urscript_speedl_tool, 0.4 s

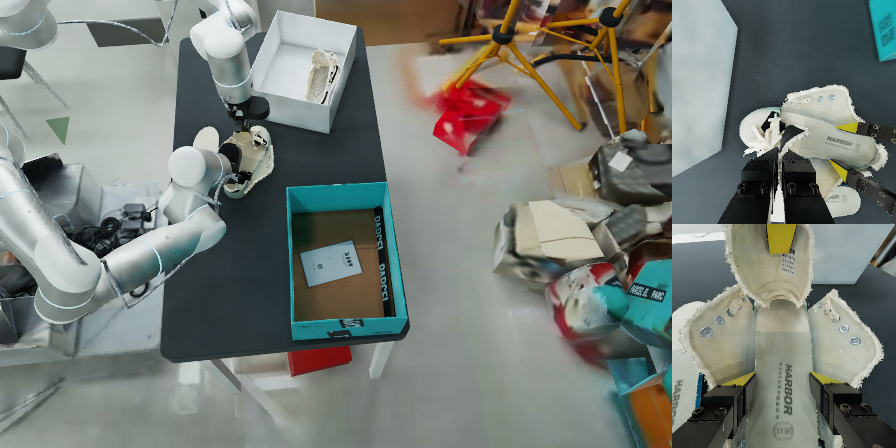R -298 1356 878, 16 85 50, 95 0 -31, 57. L -273 1270 981, 0 100 5, -12 5 -99, 4. Camera 1392, 0 89 46, 100 0 0

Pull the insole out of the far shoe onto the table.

speedl(in_tool([0.024, 0.000, -0.078, 0.01, -0.08, -0.01]), a=5) # right
rq_move(206) # right
speedl(in_tool([0.000, 0.001, 0.000, 0.00, 0.00, 0.00]), a=5) # left
rq_move(255) # left
